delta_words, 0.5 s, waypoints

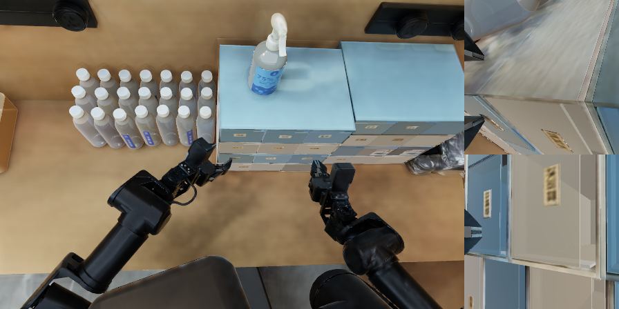R 316 832 290, -3 50 86, 100 0 3, 0. L 27 832 317, 61 50 61, 71 -1 -71, 60. Camera 944, 7 93 36, 100 -7 0

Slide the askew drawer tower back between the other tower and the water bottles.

R up 2 away 3 tipaway 0 L left 2 up 1 away 3 tipaway 0 close 2
